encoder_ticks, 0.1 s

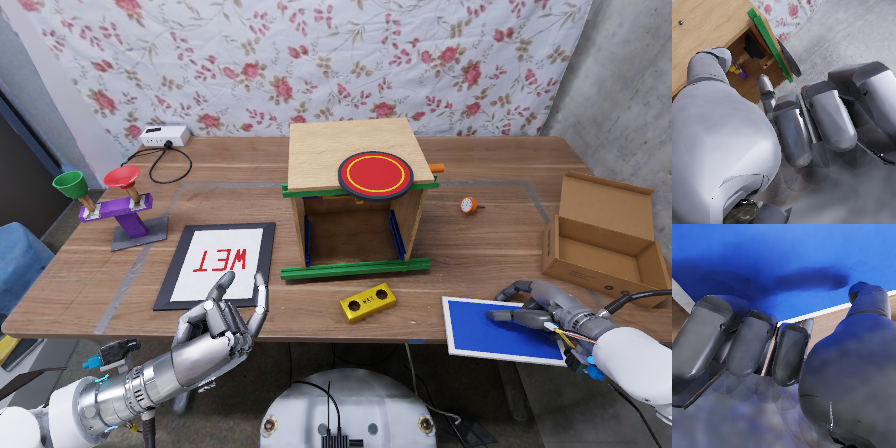R joints -113 -55 14 -137 5 -34 -9, 346 -294 17, 14 48 -87, -71 65 25, 48, tips -62 -135 230, -61 -195 232, -20 -142 134, -1 -145 130, 17 -146 120. L joints 115 45 -9 -119 157 48 41, 298 172 215, 94 -9 34, -18 -95 25, 35, tips -77 146 216, -78 192 217, -35 150 115, -16 152 116, 7 157 113. Camera 42 28 609, 68 1 -74, 0 -100 -1
761,1424,2207,494,2110,1667,1946,48,-62,-135,230,-61,-195,232,-20,-142,134,-1,-145,130,17,-146,120,3354,2556,1944,690,3838,2594,2520,35,-77,146,216,-78,192,217,-35,150,115,-16,152,116,7,157,113

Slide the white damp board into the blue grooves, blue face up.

761,1426,2211,490,2111,1663,1948,51,-62,-136,230,-61,-195,232,-20,-142,134,-1,-145,130,17,-145,120,3354,2556,1944,690,3838,2594,2520,34,-77,146,216,-78,192,217,-35,150,115,-16,152,116,7,157,113
